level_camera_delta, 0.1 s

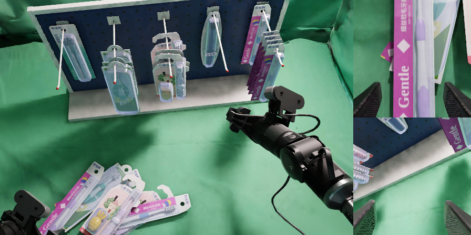R 138 709 393, -32 64 70, 85 52 -9, 68. L -328 864 193, 29 86 41, 82 -1 -57, 65. Camera 908, -2 87 49, 100 2 0

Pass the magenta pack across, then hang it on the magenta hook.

R487507488487503503501 L500500500500500500499
